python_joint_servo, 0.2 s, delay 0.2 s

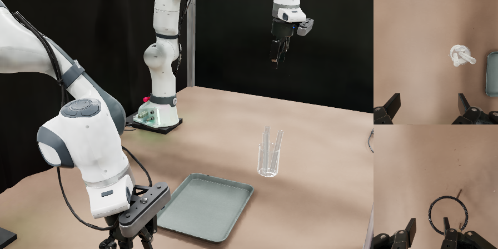R joints 2 3 0 -135 17 149 -3, 557 -491 191, 20 15 -97, -17 -97 -19, 44. L joints 7 6 -21 -94 5 95 -15, 560 412 397, -7 6 -100, 0 -100 -6, 88. Camera 954 -1038 767, -43 82 -38, 88 47 0
right.servo_j([0.034, 0.051, -0.006, -2.353, 0.293, 2.597, -0.046])
right.gripper.move(0.044)
left.servo_j([0.118, 0.105, -0.375, -1.649, 0.084, 1.666, -0.269])
left.gripper.move(0.088)

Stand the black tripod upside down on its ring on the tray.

right.servo_j([0.033, 0.059, 0.001, -2.368, 0.336, 2.634, -0.083])
